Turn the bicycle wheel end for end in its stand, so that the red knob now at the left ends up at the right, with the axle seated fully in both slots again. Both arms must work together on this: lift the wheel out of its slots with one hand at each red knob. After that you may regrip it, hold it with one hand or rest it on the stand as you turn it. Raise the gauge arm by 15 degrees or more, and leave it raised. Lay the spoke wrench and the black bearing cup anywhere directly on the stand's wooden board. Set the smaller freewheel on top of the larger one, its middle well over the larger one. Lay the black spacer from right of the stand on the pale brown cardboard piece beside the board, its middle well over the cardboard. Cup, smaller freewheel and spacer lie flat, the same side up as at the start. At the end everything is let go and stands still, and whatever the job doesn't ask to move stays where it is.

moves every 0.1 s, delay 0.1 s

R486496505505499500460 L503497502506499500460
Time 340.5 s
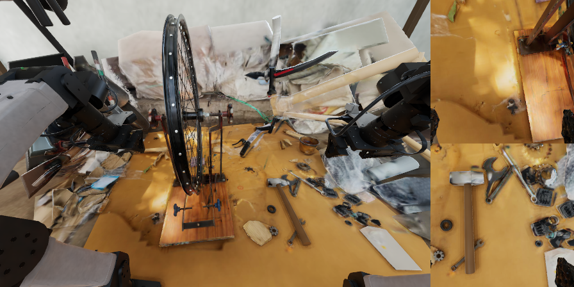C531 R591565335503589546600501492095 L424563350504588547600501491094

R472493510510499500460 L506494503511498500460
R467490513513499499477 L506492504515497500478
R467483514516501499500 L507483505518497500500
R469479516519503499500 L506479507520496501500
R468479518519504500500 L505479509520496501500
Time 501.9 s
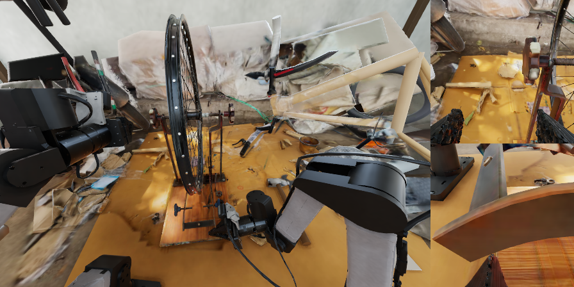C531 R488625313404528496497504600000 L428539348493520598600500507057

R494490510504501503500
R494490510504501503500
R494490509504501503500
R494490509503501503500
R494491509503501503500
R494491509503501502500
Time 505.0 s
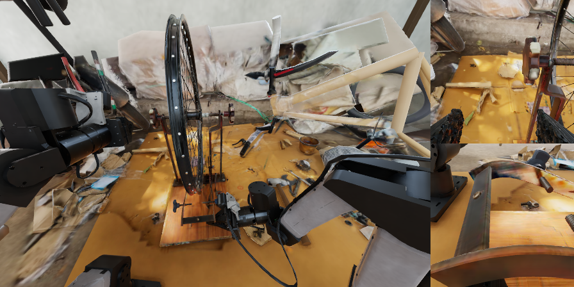C531 R487612316402522501500496600000 L428539348493520598600500507057

R497433506513497510500
R495430509513496510500
R494425511514496511500
R493420512515495512500
R493427511516496512500
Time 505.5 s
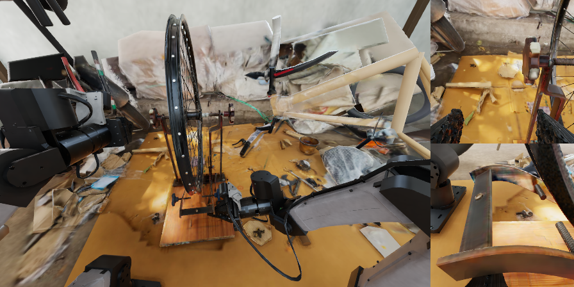C531 R488603317403524501500499600000 L428539348493520598600500507057

R493436509517497512500
R494445506517497512500
R495447506517498513500
R495447506517498513500
R495447506517498513500
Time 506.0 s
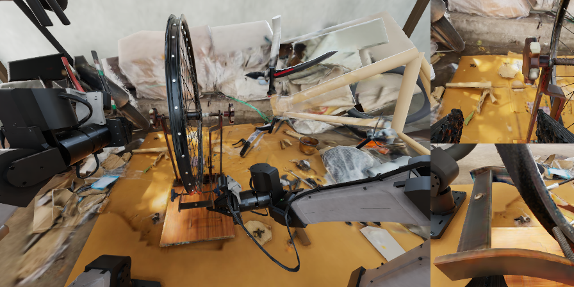C531 R488599319403524500499499600000 L428539348493520598600500507057

R495447506517498513500
R495447506517498513500
R497462504512498510500
R499479500507498507500
R499486498505497506500
R501502495500497503500
R503517492496497501500
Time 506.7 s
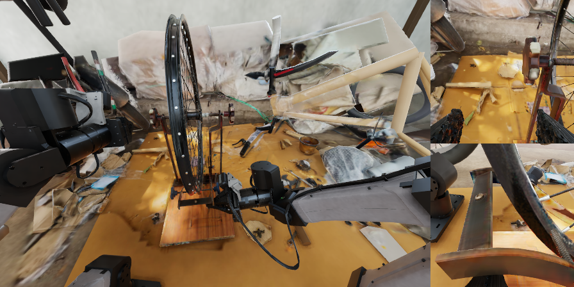C531 R488597320403523501500497600000 L428539348493520598600500507057

R503518491496497501500
R515526491496499498500
R527536491496502493500
R540535489495504491500
R549533489493506488500
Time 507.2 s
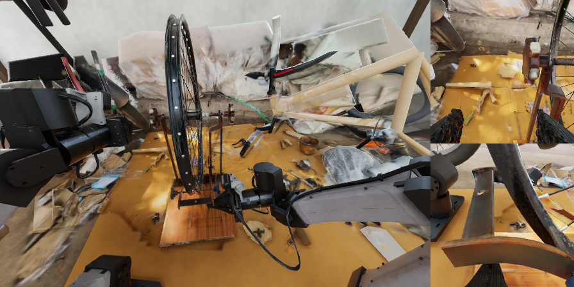C531 R490597320402520502500494600000 L428539348493520598600500507057

R549532486491505487500
R536537484488503487500
R531545481484502487500
R529548481482501487500
R531544483483502487500
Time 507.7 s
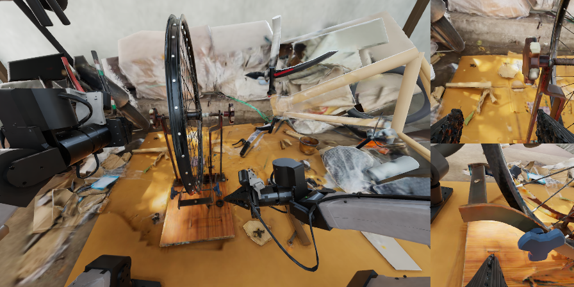C531 R502594322403523511508487599000 L428539348493520598600500507057

R528540482484502489500
R523538481484501490500
R520537482484500491500
R518537482484500491500
R518534483485500492500
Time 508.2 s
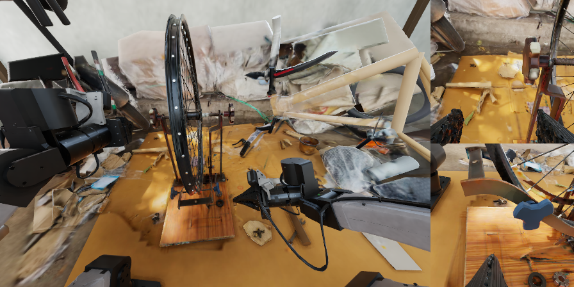C531 R509595322405528514511488599000 L428539348493520598600500507057

R517530484486500493500
R515529485486500493500
R511528485486500494500
R508527485487499495500
R507524486488499496500
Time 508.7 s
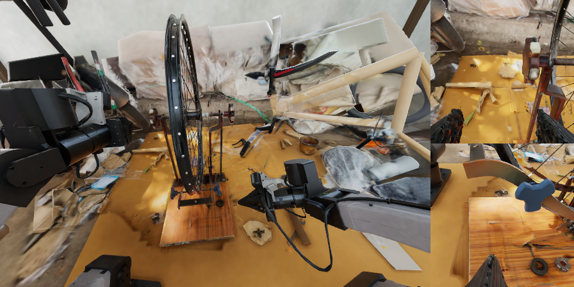C531 R513597321406532514512490599000 L428539348493520598600500507057

R507524487488499496500
R507524487488500496500
R507524487488500496500
R507524488488500496500
R506525488487500496500
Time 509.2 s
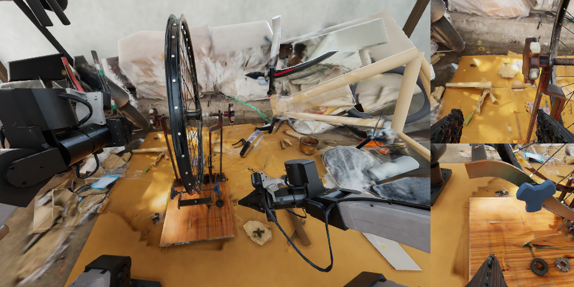C531 R513597321406532514511490599000 L428539348493520598600500507057

R506525488487500495500
R506525488487500495500
R506525488487500496500
R506525488488500496500
R506525488488500496500
R506525488488500496500
R506525488488500496500
R506525488488500496500
R506524488488500496500
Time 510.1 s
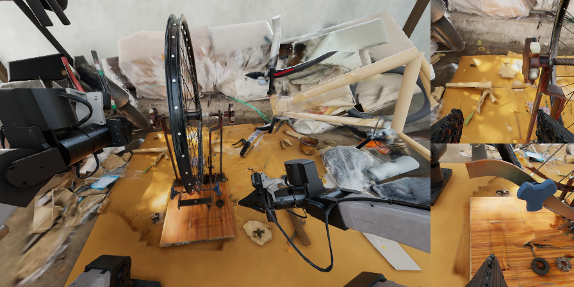C531 R513597320406532514511491599000 L428539348493520598600500507057

R506523489489500496500
R504519491491499497500
R503515493493499498500
R503514493494499498500
R502514494494500498500
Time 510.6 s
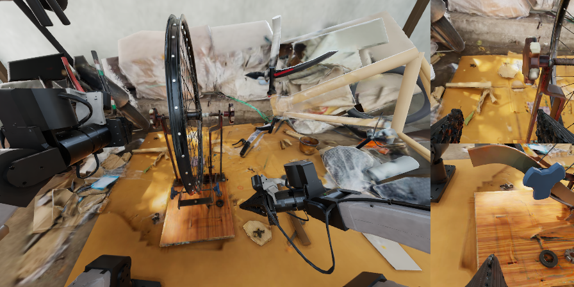C531 R514599319407534512511496599000 L428539348493520598600500507057

R502513494494500498500
R502513494495500498500
R502513494495500498500
R502513494495500498540
R502513494495500498540
R502513494495500498540
R502512495495500498536
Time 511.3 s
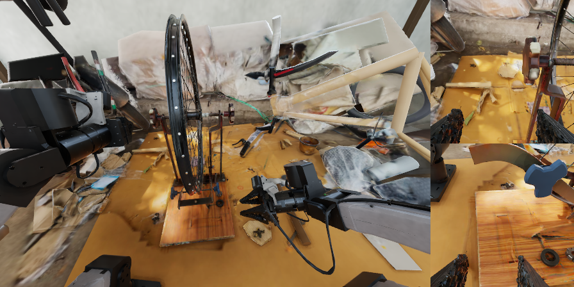C531 R514600319407535512511497599043 L428539348493520598600500507057

R501508497496500499529
R501505498498500499511
R500504499
R500503499
R500503499
R500503499
R500503499
R500503499
R500503499
R500503499
R500502499
